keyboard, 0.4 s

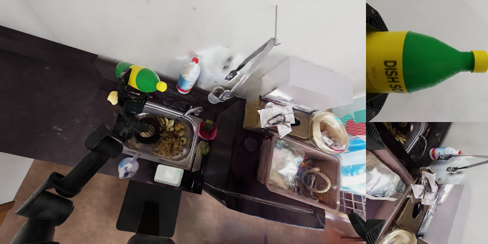R 575 343 -119, -25 56 79, 94 -7 34, 103. L -81 469 315, 26 -48 84, 74 65 15, 84. Camera 900, 17 95 25, 99 -17 0

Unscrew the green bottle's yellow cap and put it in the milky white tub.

R> a58 r22 w115 i2 q9 l7 L> x42
